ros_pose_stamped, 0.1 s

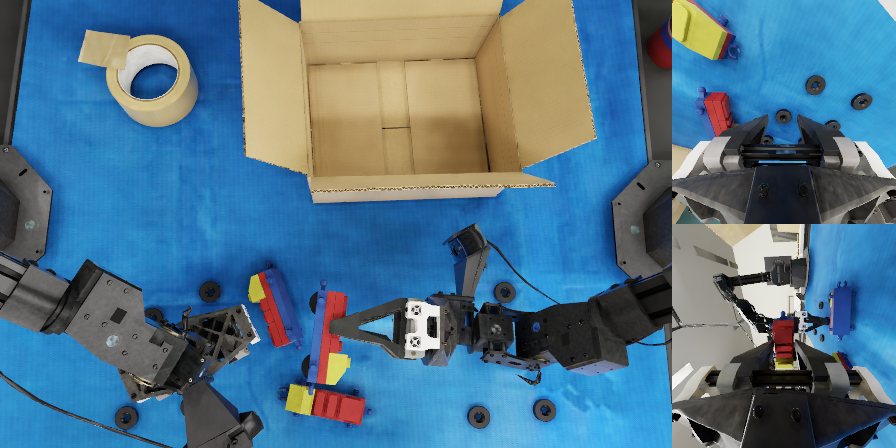R -132 -8 145, 7 100 -2, -1 -2 -100, 31. L -162 158 22, 0 -2 -100, -48 88 -2, 43. Camera -162 14 789, 21 -2 -98, 2 -100 2
right_pose: {position: {x: -0.1318, y: -0.0077, z: 0.1448}, orientation: {x: -0.712, y: 0.028, z: -0.019, w: 0.701}}
right_gripper: {position: 0.0308}
left_pose: {position: {x: -0.1619, y: 0.1583, z: 0.0223}, orientation: {x: 0.248, y: -0.969, z: 0.011, w: 0.003}}
left_gripper: {position: 0.0428}

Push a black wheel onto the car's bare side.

right_pose: {position: {x: -0.1348, y: -0.0064, z: 0.1390}, orientation: {x: -0.713, y: 0.021, z: -0.025, w: 0.701}}
right_gripper: {position: 0.0167}
left_pose: {position: {x: -0.1591, y: 0.1643, z: 0.0150}, orientation: {x: 0.251, y: -0.968, z: 0.003, w: -0.003}}
left_gripper: {position: 0.0443}
